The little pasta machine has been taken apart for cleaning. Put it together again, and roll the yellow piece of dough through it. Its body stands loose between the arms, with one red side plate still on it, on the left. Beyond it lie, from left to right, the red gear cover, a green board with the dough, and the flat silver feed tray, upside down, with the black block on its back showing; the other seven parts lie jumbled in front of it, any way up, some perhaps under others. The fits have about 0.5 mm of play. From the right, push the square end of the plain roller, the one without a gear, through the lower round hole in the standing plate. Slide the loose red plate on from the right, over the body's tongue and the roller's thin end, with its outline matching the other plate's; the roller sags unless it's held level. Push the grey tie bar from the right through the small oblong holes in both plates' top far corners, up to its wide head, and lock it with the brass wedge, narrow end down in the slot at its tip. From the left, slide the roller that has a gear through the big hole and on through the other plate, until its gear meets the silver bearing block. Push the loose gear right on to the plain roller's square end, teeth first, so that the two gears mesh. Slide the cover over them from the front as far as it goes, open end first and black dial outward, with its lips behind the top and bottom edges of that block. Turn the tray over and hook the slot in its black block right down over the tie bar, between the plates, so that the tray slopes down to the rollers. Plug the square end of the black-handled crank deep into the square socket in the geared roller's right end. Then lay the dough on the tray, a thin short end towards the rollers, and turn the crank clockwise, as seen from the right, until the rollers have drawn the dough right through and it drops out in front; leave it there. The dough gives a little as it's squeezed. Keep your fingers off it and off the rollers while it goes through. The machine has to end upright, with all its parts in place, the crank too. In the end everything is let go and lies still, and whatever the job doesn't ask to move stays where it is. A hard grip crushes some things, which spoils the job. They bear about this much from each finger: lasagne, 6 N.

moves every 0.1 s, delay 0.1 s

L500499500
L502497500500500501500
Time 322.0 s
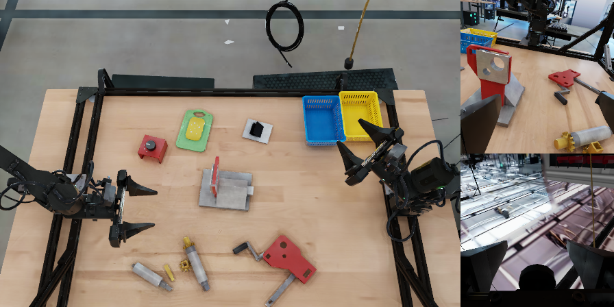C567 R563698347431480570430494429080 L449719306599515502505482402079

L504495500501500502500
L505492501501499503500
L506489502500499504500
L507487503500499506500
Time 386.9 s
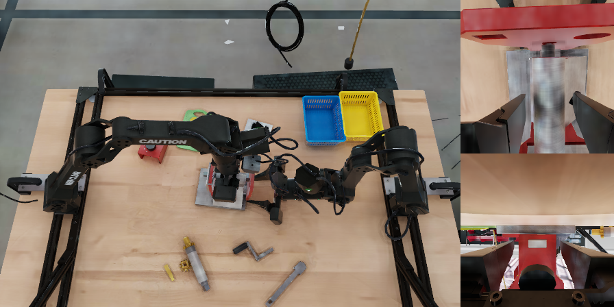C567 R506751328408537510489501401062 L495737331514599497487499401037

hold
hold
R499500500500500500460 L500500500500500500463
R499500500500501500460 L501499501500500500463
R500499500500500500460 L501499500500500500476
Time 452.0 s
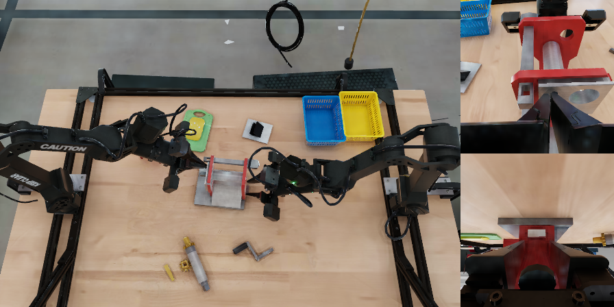C567 R505748328419558510488501401033 L478727336584553490488501401000

R496499500
R497499500
R500500500
R500500500
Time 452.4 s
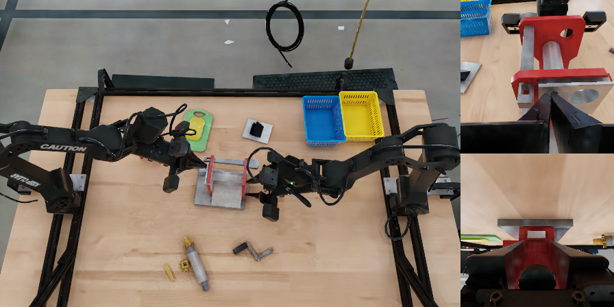C567 R505748328419558510488501401033 L478727336584553490488501401000

hold
hold
hold
L487492501500500500533
L475484503500500500533
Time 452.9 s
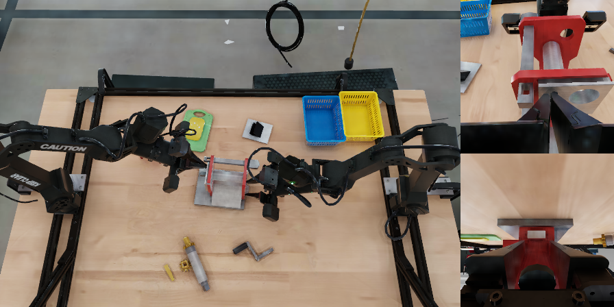C567 R505748328419558510488501401033 L477726336584553490488501401004

L481489502500500501524
L493497501500500501505
hold
hold
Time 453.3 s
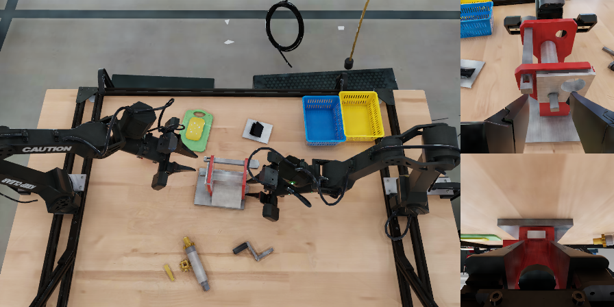C567 R505748328419558510488501401033 L472723336584553490487501401032

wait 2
L499508487501506501500
L495526453502521504500
L484547414504538507500
L464557393505550508500
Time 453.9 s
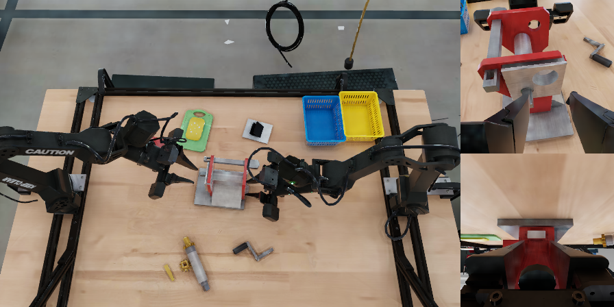C567 R505748328419558510488501401033 L470730324579556475469502405032

L446556395504553506500
L440545416502545504500
L455528449501529503500
L479511480501512501500
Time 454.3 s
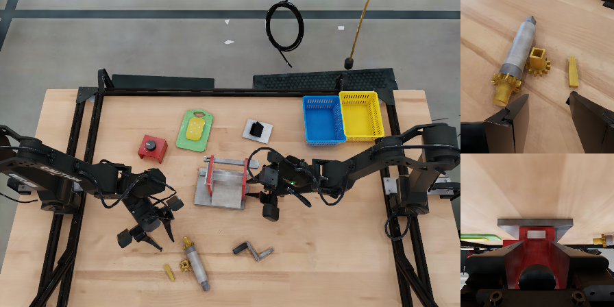C567 R505748328419558510488501401033 L451749287544563436417501444032

L496502497
hold
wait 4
L502505496
L508513487
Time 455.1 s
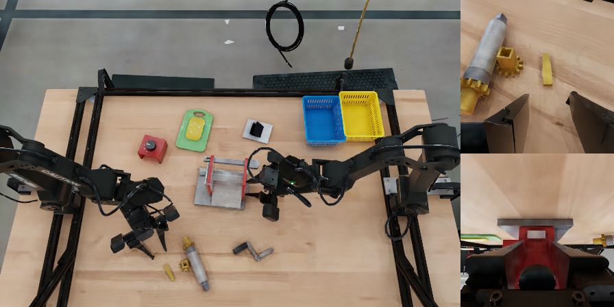C567 R505748328419558510488501401033 L448750284540563434414501449032

L512519479499499501500
L509516481
L504508490
L501503498
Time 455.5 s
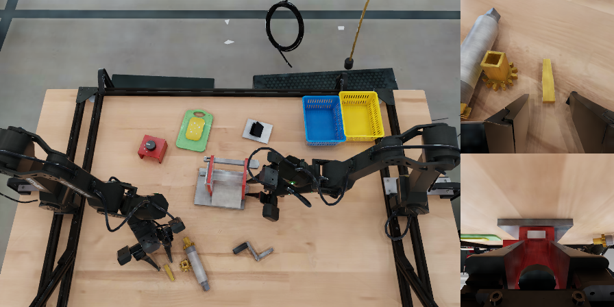C567 R505748328419558510488501401033 L451756277540563434414499448032

hold
hold
hold
hold
L500500500500500500468
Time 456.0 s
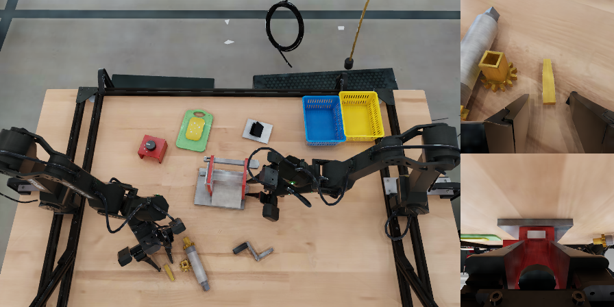C567 R505748328419558510488501401033 L451757277540563434415500448032

L500500500500500500468
L500500500500500500481
L500500500500500500491
L500500500500500500491
